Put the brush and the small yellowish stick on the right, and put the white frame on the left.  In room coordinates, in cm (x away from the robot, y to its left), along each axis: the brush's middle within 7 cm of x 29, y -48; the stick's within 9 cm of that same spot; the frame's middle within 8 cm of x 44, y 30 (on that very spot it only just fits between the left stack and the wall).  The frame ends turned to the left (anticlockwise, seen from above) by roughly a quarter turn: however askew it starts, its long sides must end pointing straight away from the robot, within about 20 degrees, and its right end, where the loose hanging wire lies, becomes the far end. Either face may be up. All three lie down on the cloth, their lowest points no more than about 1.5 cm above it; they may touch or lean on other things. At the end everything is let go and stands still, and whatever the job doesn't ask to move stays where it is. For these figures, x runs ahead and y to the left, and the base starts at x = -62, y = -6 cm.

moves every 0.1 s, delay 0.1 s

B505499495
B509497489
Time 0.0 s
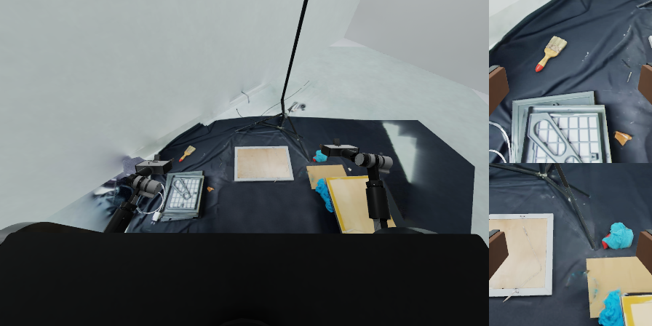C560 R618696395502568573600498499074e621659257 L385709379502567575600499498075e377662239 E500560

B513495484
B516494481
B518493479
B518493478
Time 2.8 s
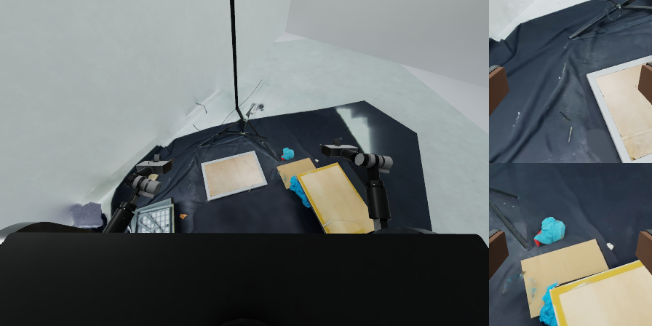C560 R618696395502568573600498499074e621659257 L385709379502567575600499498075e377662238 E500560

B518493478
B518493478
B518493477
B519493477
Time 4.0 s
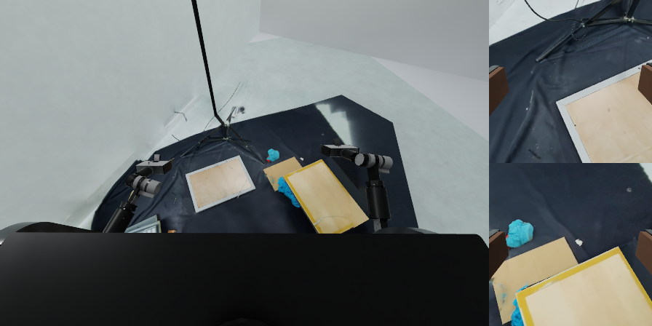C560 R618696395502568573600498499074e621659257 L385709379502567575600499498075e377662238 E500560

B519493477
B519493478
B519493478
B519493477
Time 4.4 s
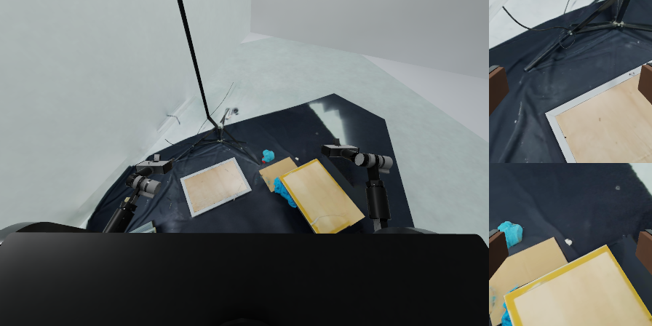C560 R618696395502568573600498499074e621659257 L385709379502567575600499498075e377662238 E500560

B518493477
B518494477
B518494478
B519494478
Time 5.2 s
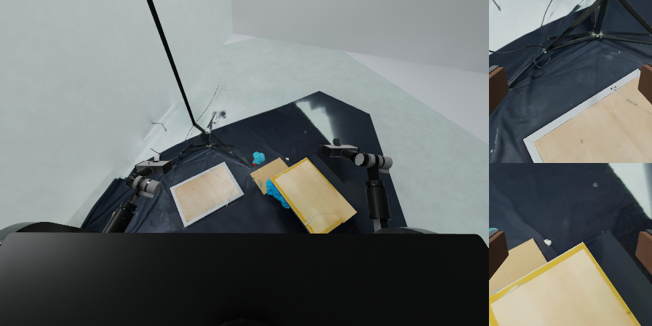C560 R618696395502568573600498499074e621659257 L385709379502567575600499498075e377662238 E500560

B519493478
B518493477
B518494477
B518494477
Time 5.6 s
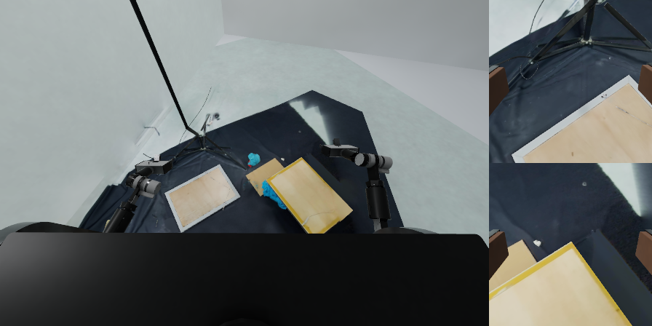C560 R618696395502568573600498499074e621659257 L385709379502567575600499498075e377662238 E500560

B519494478
B519494478
B519493478
B519493478
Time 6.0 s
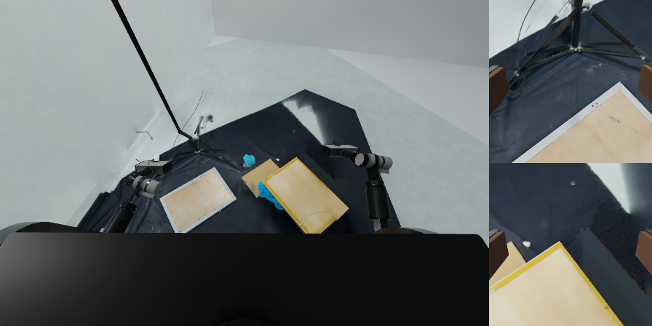C560 R618696395502568573600498499074e621659257 L385709379502567575600499498075e377662238 E500560

B519493478
B519493478
B519494477
B519494478
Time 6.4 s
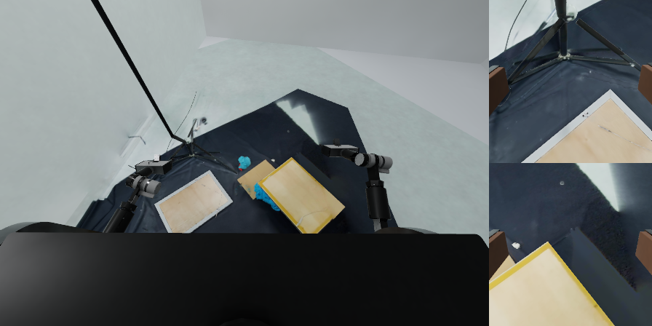C560 R618696395502568573600498499074e621659256 L385709379502567575600499498075e377662238 E500560

B518494477
B518494478
B518493477
B519493477
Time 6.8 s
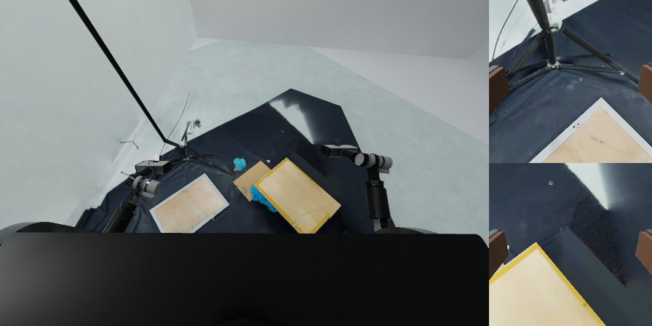C560 R618696395502568573600498499074e621659257 L385709379502567575600499498075e377662238 E500560

B519493478
B519494478
B519494478
B519494478
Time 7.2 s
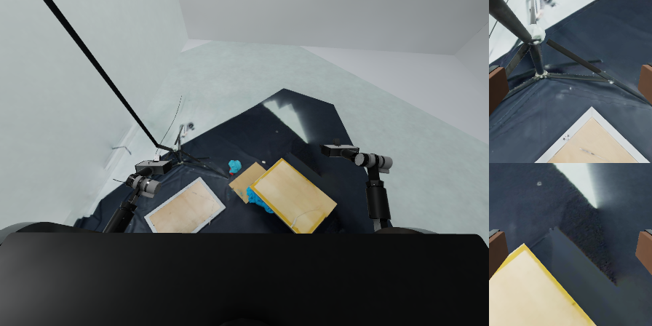C560 R618696395502568573600498499074e621659257 L385709379502567575600499498075e377662238 E500560

B519494478
B519494478
B519494478
B514495483
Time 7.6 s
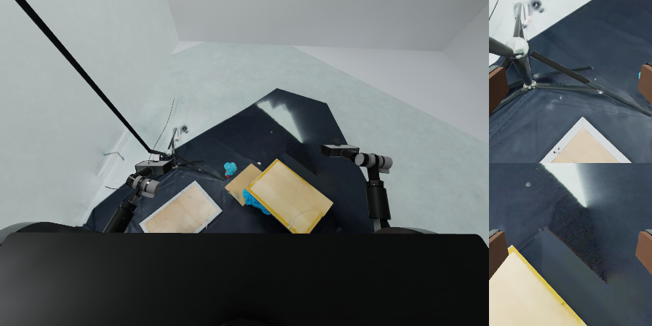C560 R618696395502568573600498499074e621659256 L385709379502567575600499498075e377662238 E500560

B510497489
B505498493
hold
hold
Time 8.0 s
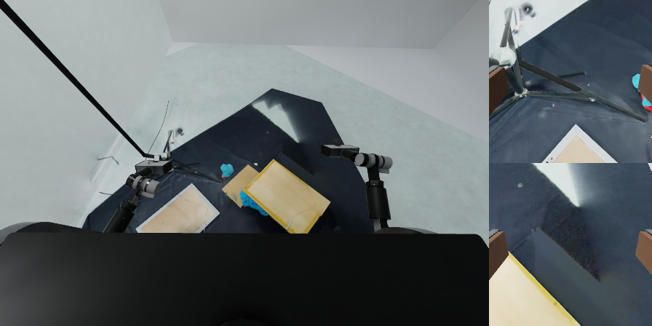C560 R618696395502568573600498499074e621659257 L385709379502567575600499498075e377662238 E500560

hold
hold
L483504492498499501500e493499494
L438511469494495504500e475496480
L390510441489491509500e454490463
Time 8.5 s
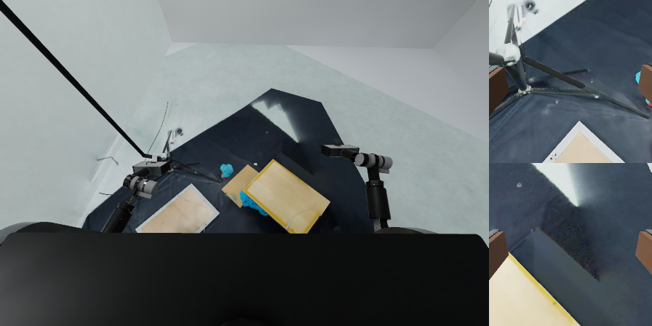C560 R618696395502568573600498499074e621659257 L378710375500569573600500500075e373661235 E500560

L363496422486491512500e439481453
L362474416486493513500e433471450
L379454422488497514500e434462453
L405442437490500513500e440459461
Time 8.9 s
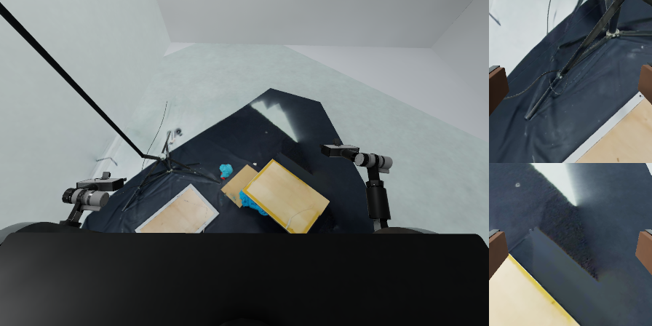C560 R618696395502568573600498499074e621659257 L321704342479580556598519510075e349652217 E500560

L439448457493502510500e455465474
L467465477496503507500e473477485
L489488492498501503500e491492495
L498498498
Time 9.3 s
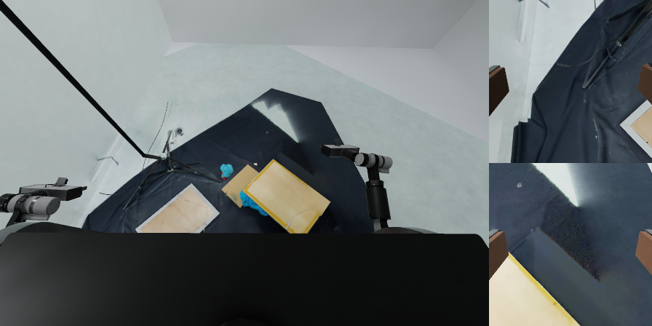C560 R618696395502568573600498499074e621659257 L299686326469581549594532505074e332639206 E500560

hold
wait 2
L501519479496498496500e507501490
L508564423485491488500e527503465
L522599358475484479500e550501440
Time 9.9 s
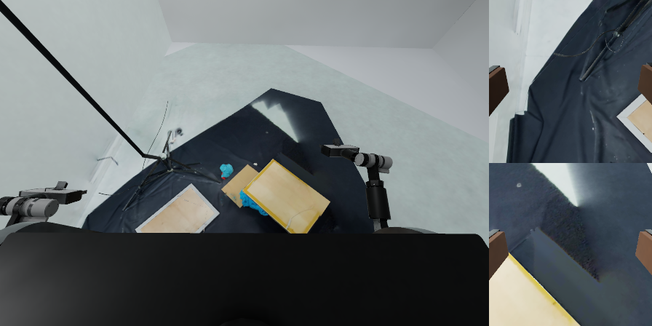C560 R618696395502568573600498499074e621659257 L299694317472586542596528507074e335639202 E500560

L518560406485489486500e533499460
L527551396484488486500e536493460
L544561351478483480500e551487446
L537537387484487486500e540486459
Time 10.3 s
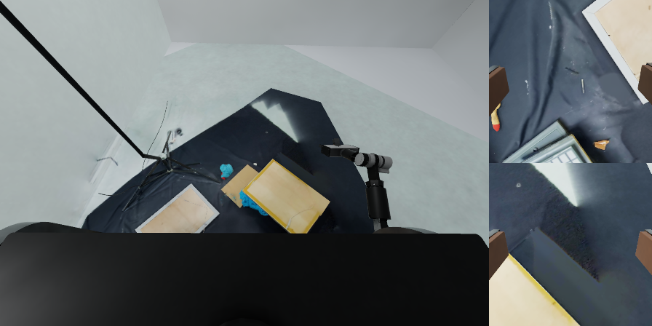C560 R618696395502568573600498499074e621659257 L311724263492599510597506523074e352638182 E500560

L516512455494495495500e516494484
L503502493
hold
hold
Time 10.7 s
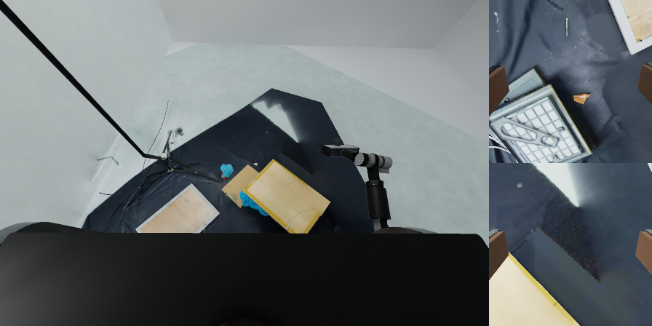C560 R618696395502568573600498499074e621659257 L318731243500600500595500530074e361635173 E500560

hold
R496505502497499500483 L499500500500500500460
R493510503493498500483 L499501500500500500460
R492510505493497500494 L499501500500500500481
R493507505495497500500 L499501500500500500495
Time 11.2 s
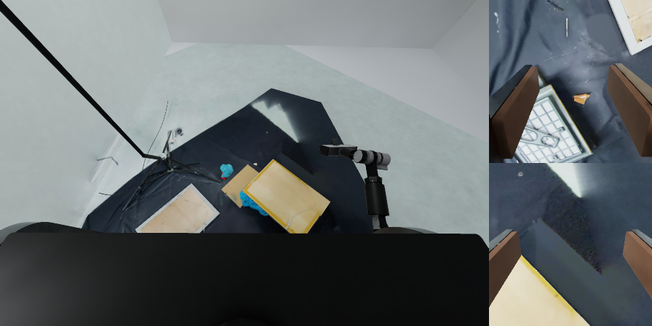C560 R616699396500574568600498502059e621658262 L317731243500600500595500530037e361635174 E500560

R493508504494498500500 L499502500
R493510504493498500500 L499503500
R492509505493497499500 L500503500e505506504
R494507504495497499500 L500502500e506506505
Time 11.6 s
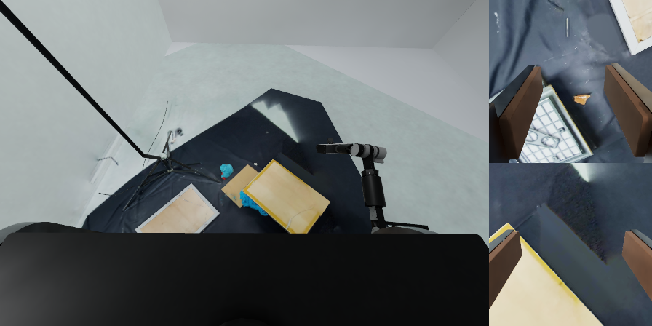C560 R613703397498580560600498505058e620656268 L317732243500600500595500530035e361635174 E500560

R494507504495498500500 L499504500
R493510503493498500500 L499505500
R493510504492497499500 L499505500
R495507504494497499500 L499504500
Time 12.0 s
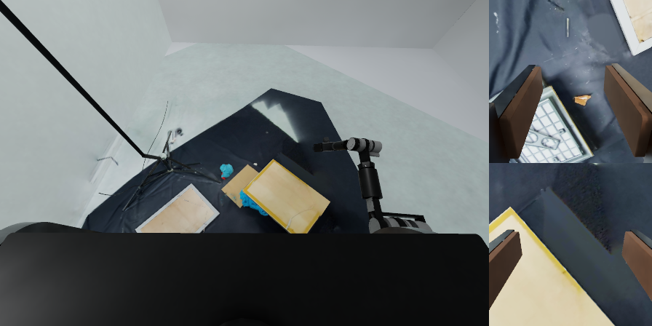C560 R611707398496585552600499509058e619653275 L317733243500600500595500530035e362637175 E500560

R495507504495498500500 L500505500
R494511503493497499500 L500507500
R493510504492497499500 L499507500e505506506
R495506504495498500500 L499504500e505506506
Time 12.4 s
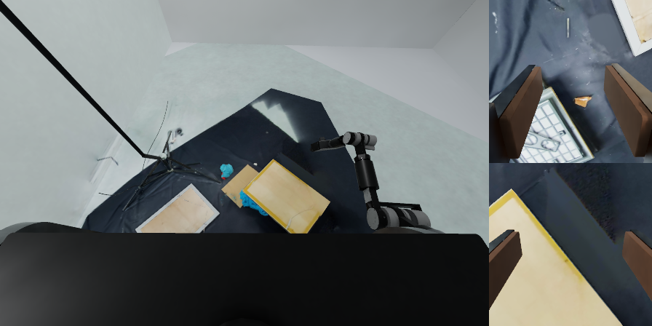C560 R608712400495591541599499514058e617649284 L317736243500600500595500530035e363638176 E500560

R495507504495498499500 L499506501
R494511503493497499500 L499509500
R493510504493497499500 L500509500
R496507502495498499500 L500506500
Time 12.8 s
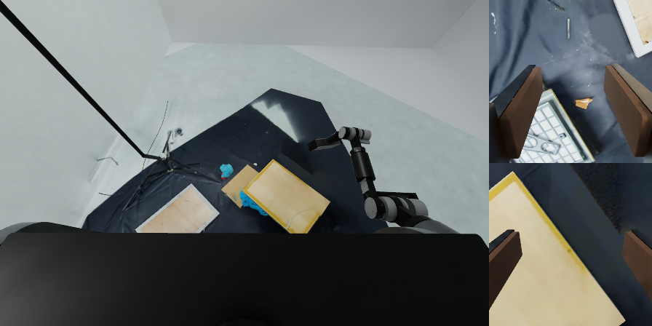C560 R605717401495595531598499518058e615644293 L316739243500600500595500530035e364639177 E500560

R496506502495498499500 L499507500
R495510502492497499500 L499510500
R494511504492497499500 L499511500
R496506503495498499500 L500508500
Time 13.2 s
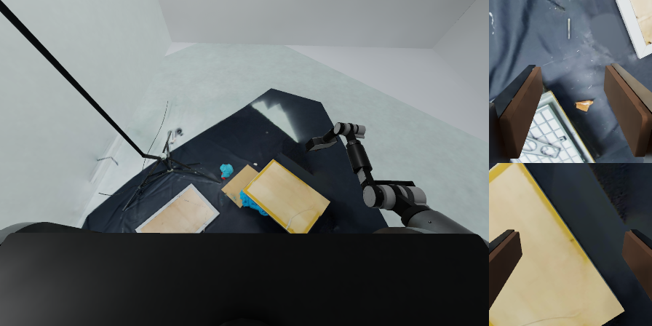C560 R604720401495597523598500521058e614638300 L316742243500600500595500530035e364640178 E500560

R496506502495498499500 L500508500
R495511502492497498500 L499512500
R494510504492496498500 L499513500
R496504504496498499500 L500507500
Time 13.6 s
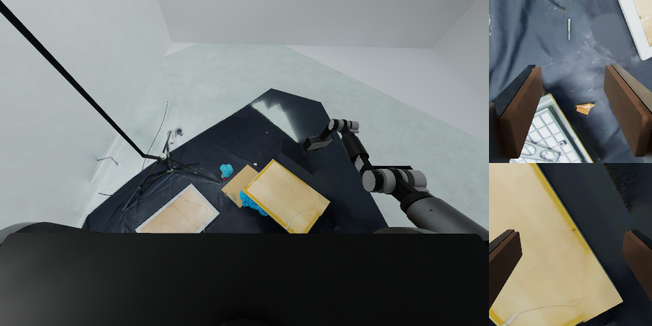C560 R602725402497599512597500525058e611628311 L316746242500600500595500530035e364641180 E500560

R497503504495498499500 L500507500
R496510500494497498500 L499512500
R499502502494498498500e487489520 L499508501
R498508502496498498500e485513508 L499510500
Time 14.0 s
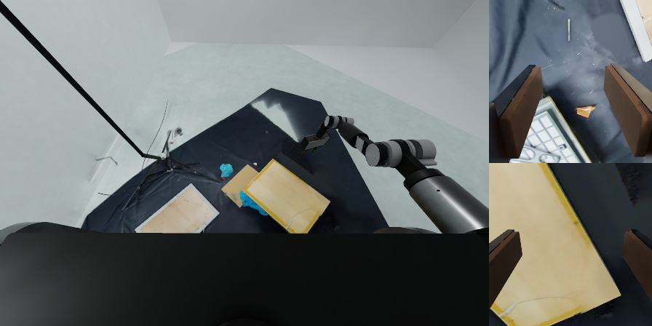C560 R600724402499600504596500528058e607609324 L316746243500600500595500530035e364641180 E500560

R498508503496499499500 L499508500
R497510504497498500500e489522503 L499510500
R497513505498497499500e490525501 L499515500e502526500
R497515504499497499500e493528500 L499516500e503527501
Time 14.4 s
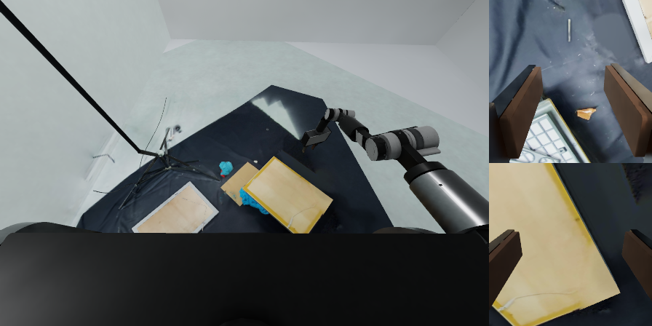C560 R599718403500600501595500531058e604606327 L316740242500600500595500530035e364640178 E500560

R497515503499496500500e497529499 L499515501
R497516503500496500500 L499515500
R497515503500497500500 L498515500
R496514502500497500500 L498515500
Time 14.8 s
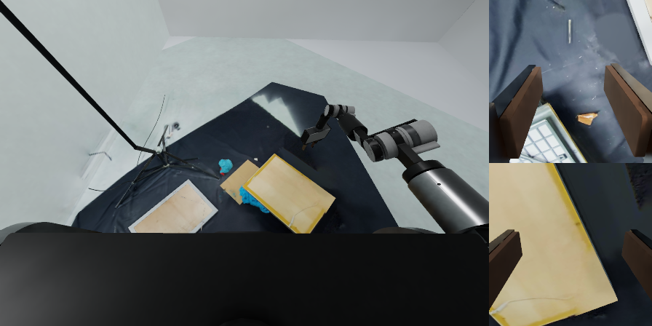C560 R598714404500600500593500536058e603606327 L315736242500600500595500530035e365639177 E500560

R497515502500497500500 L499516500
R497513501499497500500e501523500 L500513500e501523501
R498515503500497500500e502525500 L499516500e502525501
R498516503500496499500 L499517500
